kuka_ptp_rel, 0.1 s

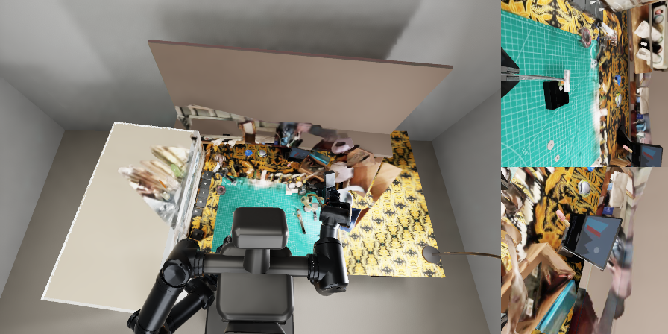R joints 11 -10 -14 -116 7 48 36, 461 -317 157, 78 24 -58, 28 -96 -2, 107. L joints 55 27 -29 -110 1 -16 29, 147 125 77, 88 -15 -44, -18 -98 -2, 2. Camera -46 25 1405, 41 0 -91, 3 -100 1

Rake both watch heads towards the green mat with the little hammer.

L: PTP_REL {A1 0.16, A2 -0.36, A3 0.26, A4 -1.32, A5 -0.30, A6 1.44, A7 -0.26}
L: GRIP(0.0)
